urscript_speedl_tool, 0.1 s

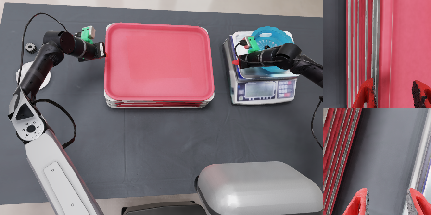R 421 834 444, -27 89 36, 93 15 32, 24. L -122 841 440, 42 86 30, 89 -45 3, 25. Camera 1010, 12 95 28, 99 -13 0

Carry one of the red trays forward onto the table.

speedl(in_tool([0.019, -0.038, 0.017, -0.01, -0.14, 0.30]), a=5) # right
rq_move(189) # right
speedl(in_tool([0.005, 0.006, 0.011, -0.07, 0.06, -0.04]), a=5) # left
rq_move(191) # left
